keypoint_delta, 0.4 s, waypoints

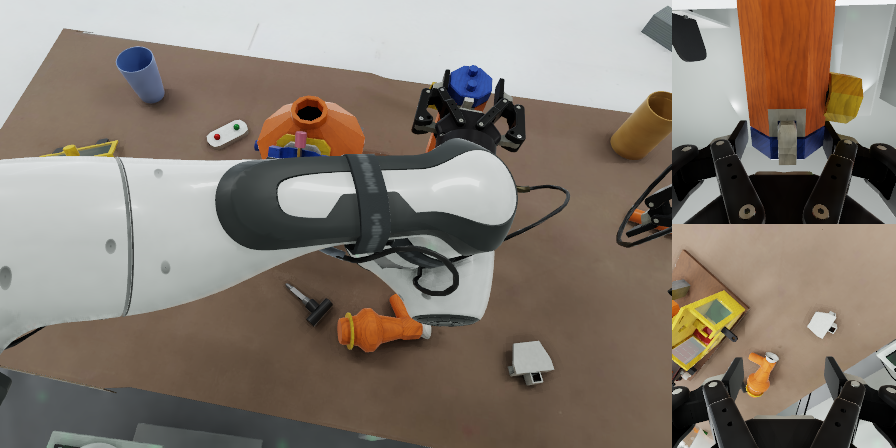R 375 462 193, -23 97 12, 49 22 -85, 75. L 194 440 452, 22 -2 98, -98 -2 22, 71. Camera 763, 1 89 46, 100 -1 0

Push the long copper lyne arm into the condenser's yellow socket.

R500500500498499504502501496 L474463445504540496494512501
